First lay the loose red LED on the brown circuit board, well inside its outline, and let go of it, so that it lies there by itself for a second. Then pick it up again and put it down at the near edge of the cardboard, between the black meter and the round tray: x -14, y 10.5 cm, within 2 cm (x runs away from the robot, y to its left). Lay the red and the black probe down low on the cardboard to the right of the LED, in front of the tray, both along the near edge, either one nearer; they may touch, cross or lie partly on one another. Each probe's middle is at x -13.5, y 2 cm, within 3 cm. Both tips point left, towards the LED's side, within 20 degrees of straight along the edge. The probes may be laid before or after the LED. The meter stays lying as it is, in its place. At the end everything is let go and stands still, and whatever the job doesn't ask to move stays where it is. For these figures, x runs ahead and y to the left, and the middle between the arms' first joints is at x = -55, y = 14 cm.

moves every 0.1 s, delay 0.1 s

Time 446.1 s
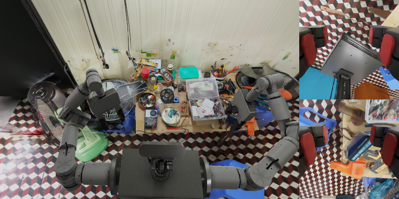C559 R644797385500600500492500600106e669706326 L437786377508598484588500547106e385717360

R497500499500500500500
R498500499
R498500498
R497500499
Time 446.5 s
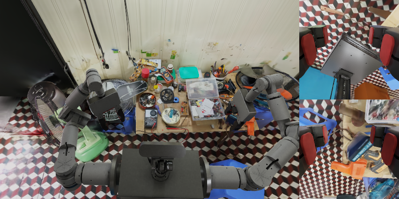C559 R643797384501600500493500600106e669706326 L437786377508598484588500547106e385717360

hold
hold
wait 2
R505498500
R510496500
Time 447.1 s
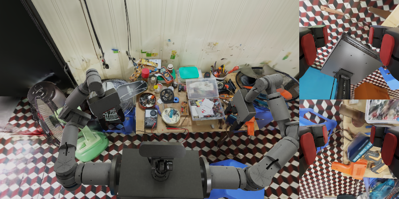C559 R643797384501600500493500600106e669706326 L437786377508598484588500547106e385717360

R509484499
R507472499
R504465497
R502462494
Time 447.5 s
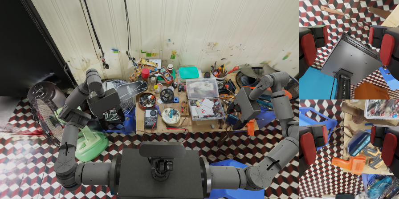C559 R645789384500600500491500600106e669703325 L437786377508598484588500547106e385717360

R501475491
R500487489
R500493488
R500493487
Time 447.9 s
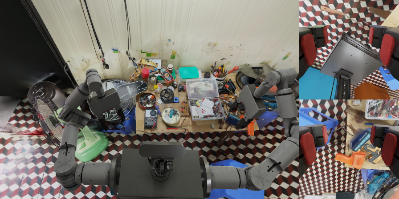C559 R645780381500600501491499600106e669699325 L437786377508598484588500547106e385717360

R500494488
R500494490
R500495492
R500496492
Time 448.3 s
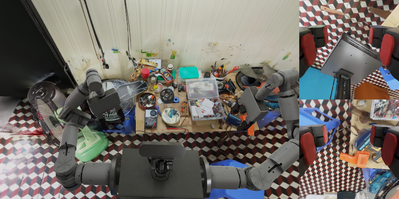C559 R645777375500600500491500600106e671698322 L437786377508598484588500547106e385717360

R500497492
R500497492
R500498493e503493494
R500498494e503493494
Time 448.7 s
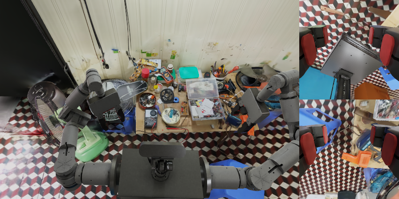C559 R645776372500600500491500600106e672698320 L437786377508598484588500547106e385717360

R500498495
R500498495
R500498496
R500499496
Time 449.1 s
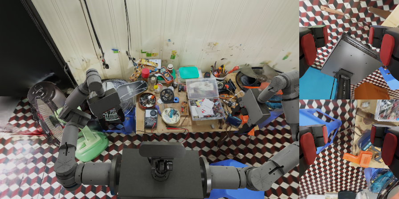C559 R644775370500600501491499600106e673696318 L437786377508598484588500547106e385717360

R500499496
R500498497
R500499497
R500499497e501494496
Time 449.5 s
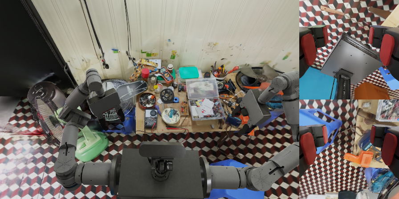C559 R644774369500600501491499600106e674696317 L437786377508598484588500547106e385717360

R500499498e501493496
R500499499
R500499498
R500499498
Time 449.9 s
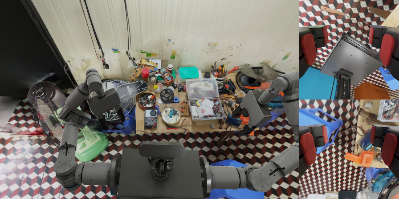C559 R644774367500600500491500600106e674694316 L437786377508598484588500547106e385717360

R500499498
R500499497
R500499497
R500499498
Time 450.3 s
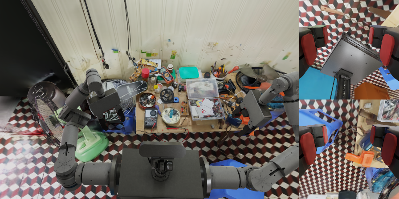C559 R644774367500600501491499600106e675694315 L437786377508598484588500547106e385717360

R500500498
R500500498
Re500494497
Re500494498
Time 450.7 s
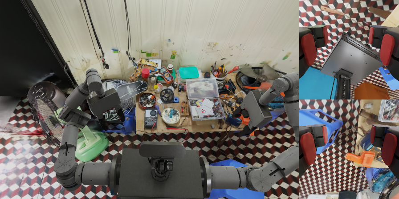C559 R644774366500600501491499600106e675694315 L437786377508598484588500547106e385717360

hold
hold
hold
hold
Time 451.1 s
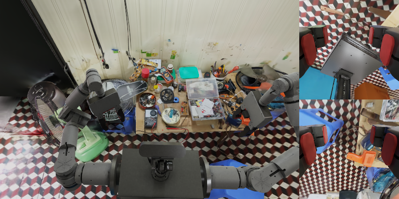C559 R645774365500600500491500600106e675693314 L437786377508598484588500547106e385717360

hold
hold
hold
hold
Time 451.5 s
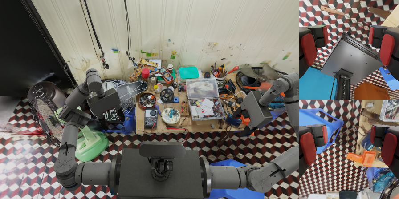C559 R645774365500600500491500600106e675693314 L437786377508598484588500547106e385717360

hold
hold
hold
hold
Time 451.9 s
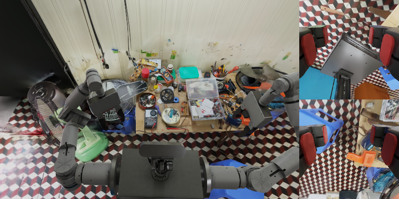C559 R645774365500600500491500600106e675693314 L437786377508598484588500547106e385717360

hold
hold
hold
hold
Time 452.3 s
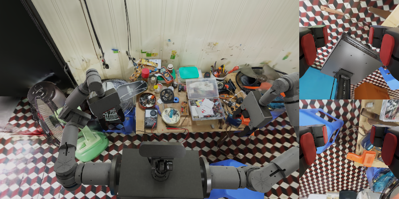C559 R645774365500600500491500600106e675693314 L437786377508598484588500547106e385717360

done
